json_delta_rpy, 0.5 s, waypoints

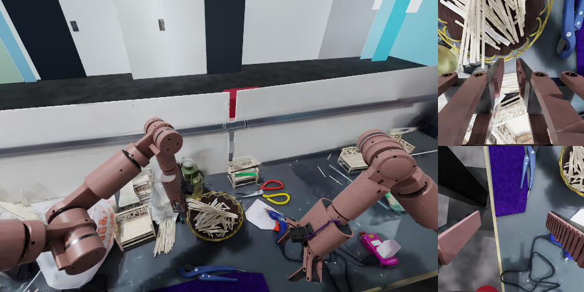R 309 -158 182, -3 38 -92, 100 8 0, 81. L 495 127 122, 0 -11 -99, -100 5 -1, 17. Base. Camera 55 2 716, 81 1 -59, 1 -100 0

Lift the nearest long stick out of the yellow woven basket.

{"right": {"position": {"x": 0.1, "y": 0.2, "z": 0.0}}, "left": {"position": {"x": 43.8, "y": 29.4, "z": 25.0}, "rotation": {"roll": -5.6, "pitch": 0.4, "yaw": -6.0}, "grip": 0.22}, "base": {"forward": -0.1, "left": -0.1, "turn_left": 0.0}}
